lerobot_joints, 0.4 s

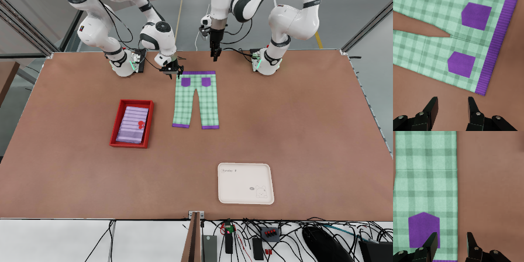R joints 70 -1 1 -155 0 155 71, 131 -138 85, 0 0 -100, 1 -100 0, 46. L joints -36 -27 -53 -153 -13 138 -3, 73 118 195, 21 -4 -98, -94 -29 -19, 46. Camera 825 23 939, -33 -1 -94, 0 100 -2
{"right_j1.pos": 70.3, "right_j2.pos": -1.0, "right_j3.pos": 0.6, "right_j4.pos": -154.9, "right_j5.pos": 0.2, "right_j6.pos": 154.9, "right_j7.pos": 71.3, "right_grip.pos": 51, "left_j1.pos": -35.6, "left_j2.pos": -26.6, "left_j3.pos": -52.9, "left_j4.pos": -152.7, "left_j5.pos": -13.0, "left_j6.pos": 137.7, "left_j7.pos": -2.6, "left_grip.pos": 51}

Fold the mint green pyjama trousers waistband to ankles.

{"right_j1.pos": 70.3, "right_j2.pos": -1.4, "right_j3.pos": 0.6, "right_j4.pos": -155.3, "right_j5.pos": 0.2, "right_j6.pos": 154.8, "right_j7.pos": 71.3, "right_grip.pos": 52, "left_j1.pos": -27.6, "left_j2.pos": -17.3, "left_j3.pos": -45.8, "left_j4.pos": -142.0, "left_j5.pos": -13.6, "left_j6.pos": 128.6, "left_j7.pos": -1.5, "left_grip.pos": 51}
